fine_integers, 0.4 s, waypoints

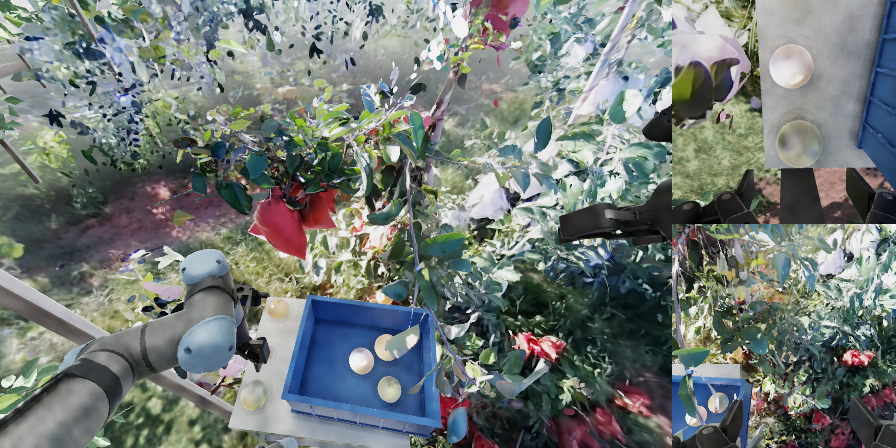R 369 -312 1438, 49 1 -87, 1 -100 0, 88. L 270 269 1052, -23 -1 -97, 0 -100 1, 78. Camera 83 -10 1748, 68 12 -73, 11 -99 -6
36884,-31159,143788,-30329,-96,-7928,8760,27047,26912,105166,31142,-38,-3608,7751

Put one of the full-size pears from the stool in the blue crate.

36885,-31160,143790,-30329,-97,-7928,8760,25774,26446,100713,31099,-24,-4395,7760
